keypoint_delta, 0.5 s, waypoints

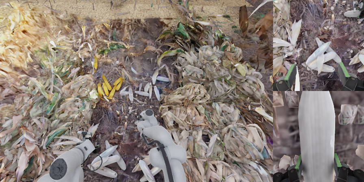R 114 1340 574, 0 99 12, 3 -12 99, 64. L -293 865 219, 1 88 47, 100 2 -6, 90. Camera 1547, 0 79 61, 100 0 0

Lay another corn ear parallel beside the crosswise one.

R504384475496494537501505457 L500500500505500500496500500
